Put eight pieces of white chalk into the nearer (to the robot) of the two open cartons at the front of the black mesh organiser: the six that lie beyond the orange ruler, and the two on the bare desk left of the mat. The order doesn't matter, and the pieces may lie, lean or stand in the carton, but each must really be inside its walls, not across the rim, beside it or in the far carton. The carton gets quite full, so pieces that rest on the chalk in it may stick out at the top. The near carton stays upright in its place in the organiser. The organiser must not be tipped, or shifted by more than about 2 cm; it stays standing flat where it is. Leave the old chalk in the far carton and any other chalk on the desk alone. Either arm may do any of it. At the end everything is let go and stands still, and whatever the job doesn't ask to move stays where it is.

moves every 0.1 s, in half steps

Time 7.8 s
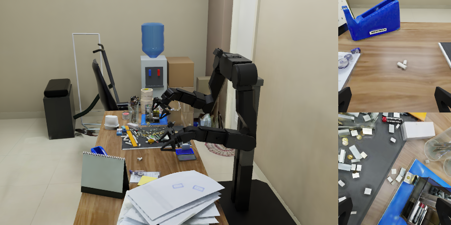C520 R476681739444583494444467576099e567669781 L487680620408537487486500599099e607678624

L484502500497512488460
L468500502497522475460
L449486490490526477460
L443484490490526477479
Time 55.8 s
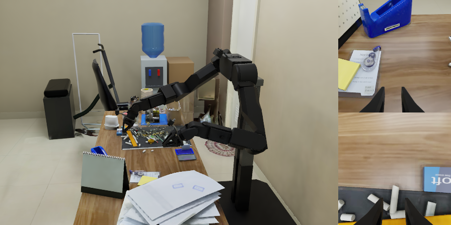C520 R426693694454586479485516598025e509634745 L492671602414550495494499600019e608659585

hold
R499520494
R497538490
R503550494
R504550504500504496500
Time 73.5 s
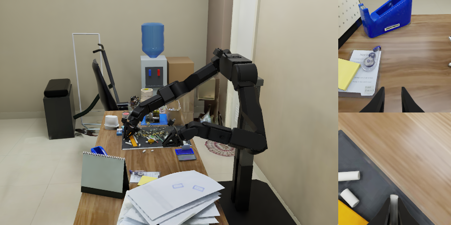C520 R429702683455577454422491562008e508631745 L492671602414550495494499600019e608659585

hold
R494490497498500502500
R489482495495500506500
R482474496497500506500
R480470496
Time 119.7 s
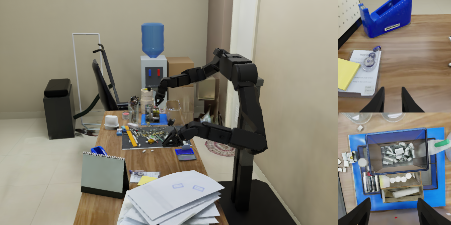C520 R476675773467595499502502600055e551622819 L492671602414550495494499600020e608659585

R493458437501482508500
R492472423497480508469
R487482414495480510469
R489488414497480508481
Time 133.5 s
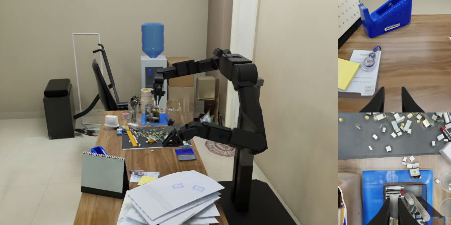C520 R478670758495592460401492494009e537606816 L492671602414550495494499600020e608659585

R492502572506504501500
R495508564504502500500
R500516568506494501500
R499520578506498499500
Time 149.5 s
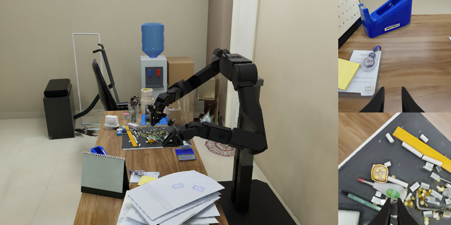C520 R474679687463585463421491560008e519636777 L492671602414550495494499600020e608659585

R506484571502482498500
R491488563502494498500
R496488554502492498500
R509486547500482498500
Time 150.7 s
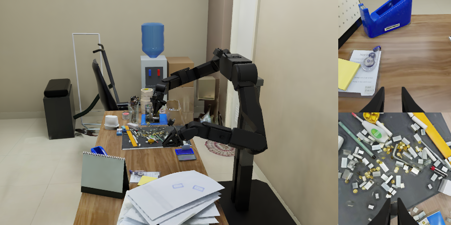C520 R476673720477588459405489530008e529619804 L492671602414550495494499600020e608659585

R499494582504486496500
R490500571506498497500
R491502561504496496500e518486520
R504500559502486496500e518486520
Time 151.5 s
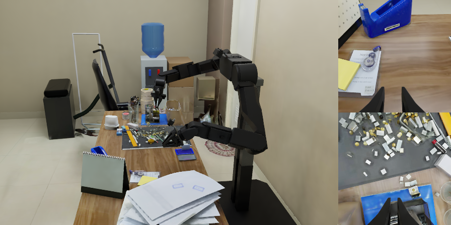C520 R477670743488591459401490508008e535609814 L492671602414550495494499600020e608659585

R490494587506490499500
R486496571506498499500
R489496561504496498500
R497494560502488498500
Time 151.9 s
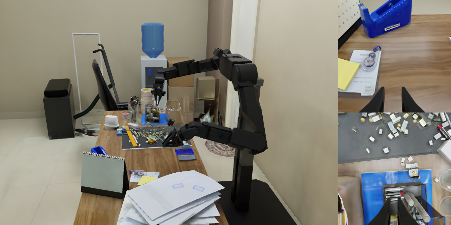C520 R478670755493592462400491498008e538606816 L492671602414550495494499600020e608659585

R492494574504492500500
R489492567504498500500
R491508541500500500500
R491522523500500500500
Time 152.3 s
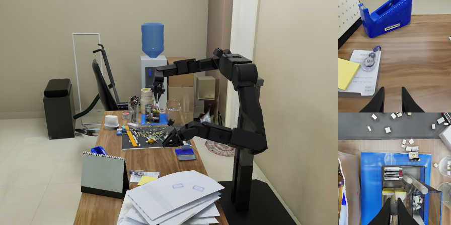C520 R476669766493593464401489492008e539604818 L492671602414550495494499600020e608659585

R498528516
R505534513500500496500
R505528507
R502524500498498496500
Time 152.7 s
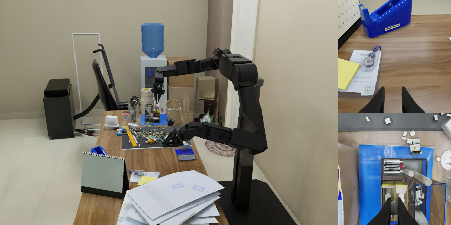C520 R476672770493593465401490492008e540605818 L492671602414550495494499600020e608659585

R502526500
R500526498
R504528496e491500493
R505522494498498496500e490494495
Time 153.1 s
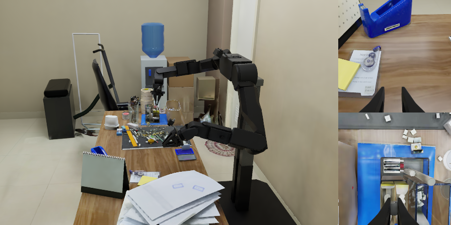C520 R477675770494593464401490491008e540606817 L492671602414550495494499600020e608659585

R506518501
R496504496
R498506498
R498506498
R498506498
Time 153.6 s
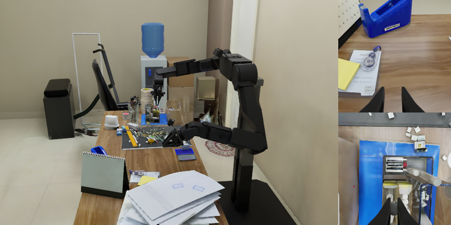C520 R477676771495593464401491490008e539605817 L492671602414550495494499600020e608659585

R498504496
R499504494
R499502492
R499500494
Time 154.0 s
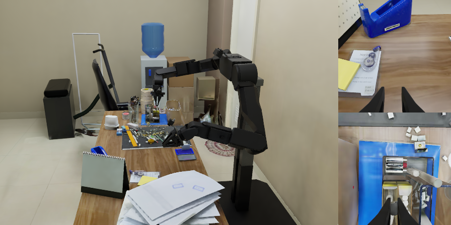C520 R477676770496593464401491490008e538605817 L492671602414550495494499600020e608659585

R500500498
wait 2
R500510500
R502516498
R502522498
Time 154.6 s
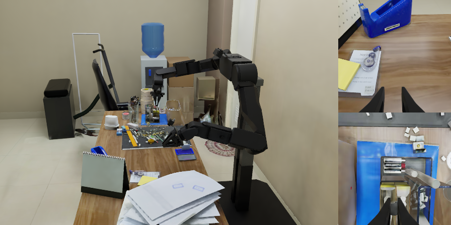C520 R476677770495593464401490490008e538606816 L492671602414550495494499600020e608659585

R506524499
R508528499
R508526501
R508526499e496498498
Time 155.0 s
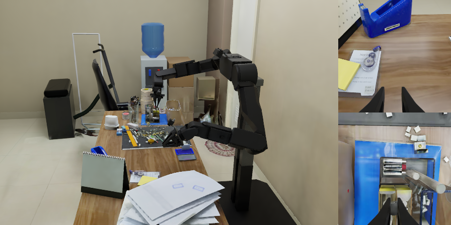C520 R476680769495593464401490490008e538607816 L492671602414550495494499600020e608659585

R508520501e498496500
R510510505
R498496504
R498496504
R498496504
R498496504
R498496504
R498496502
R498496502
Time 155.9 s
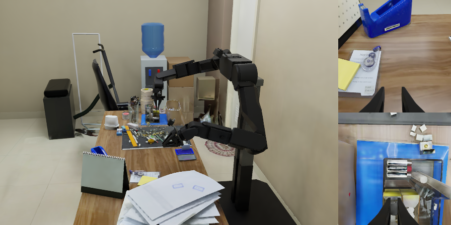C520 R477683769496593464401492490008e537607815 L492671602414550495494499600020e608659585

hold
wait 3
R500500502
R497500506
R498500504
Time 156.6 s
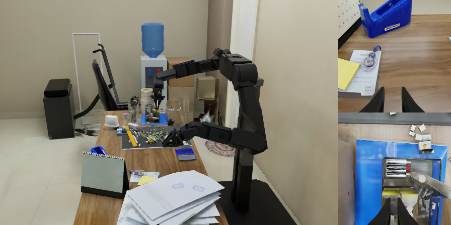C520 R477683769496593464401492489008e537607815 L492671602414550495494499600020e608659585

R498500504
R500500504500502500513
R500502504500502500513
R500502502498500500509
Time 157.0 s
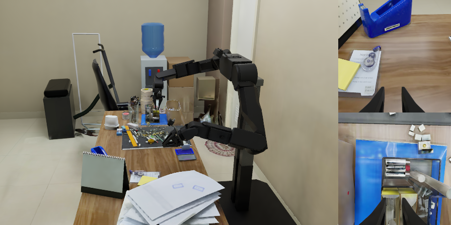C520 R477682769496593464401491489019e537607815 L492671602414550495494499600020e608659585

hold
R499502506
hold
R496494500
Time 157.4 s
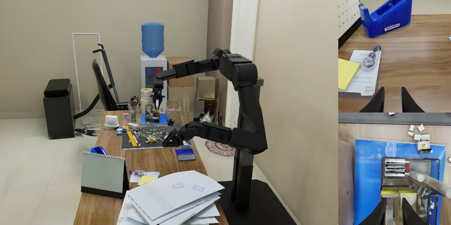C520 R477682770496593464401491489019e537606815 L492671602414550495494499600020e608659585

R490488499
R490460495
R493434491498502500500
R496440465498510502500
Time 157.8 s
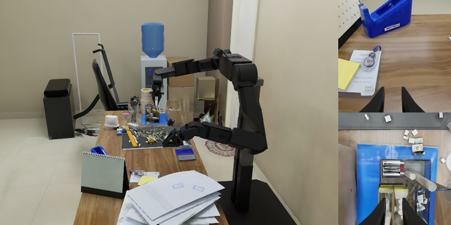C520 R474674768495593463401492494019e536604816 L492671602414550495494499600020e608659585

R502456448500520502500
R518480446502514498500
R515496435498512498521
R504500430498520500521
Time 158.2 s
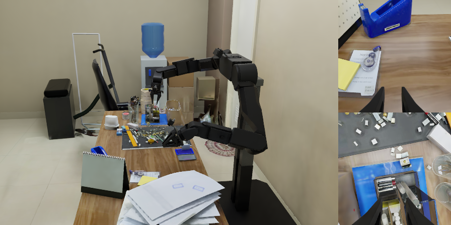C520 R472669759487593465401491513033e536603816 L492671602414550495494499600020e608659585

R506506430498516498512
R507514418496512496500
R498524409494516495500
R500524411494512495500
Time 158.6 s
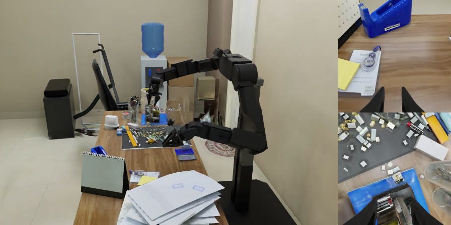C520 R468669747480592467405490530039e533606812 L492671602414550495494499600020e608659585

R499524413495514493500
R491522417496518496500
R493520417494516495500
R494520413494514495500
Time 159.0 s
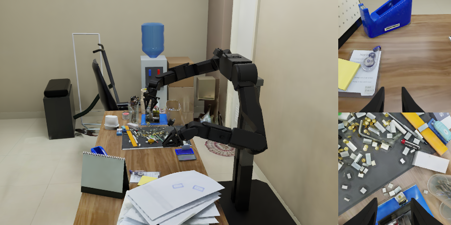C520 R463672735476592470412492546039e526611805 L492671602414550495494499600020e608659585

R489518414494518497500
R487516418494516497500
R489518418494518497500
R481518421496522498500
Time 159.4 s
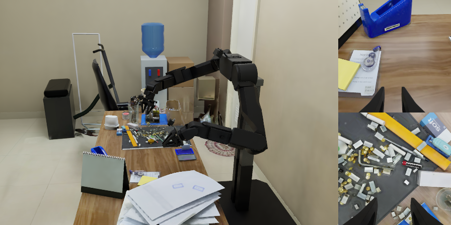C520 R458673722472592471421494560039e520617796 L492671602414550495494499600020e608659585

R482520428498518498500
R480522425496520498500e475544433
R478522429496524498500e478546429
R482524430496522498500
